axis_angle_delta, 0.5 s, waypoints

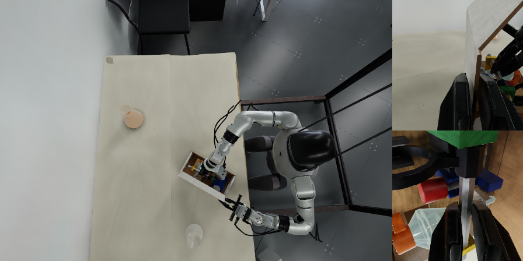R 381 32 79, 38 33 -86, 48 72 49, 10. L 311 160 144, 83 -56 -1, -56 -82 6, 8. Camera 417 89 1143, -2 -25 -97, -100 10 0

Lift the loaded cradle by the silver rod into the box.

right position: 0.1 0.0 -2.7; rotation: -0.93 0.23 -0.29 0.6; gripper: 0.0
left position: 0.0 0.0 0.0; rotation: 0.14 0.95 0.28 0.2; gripper: 0.7
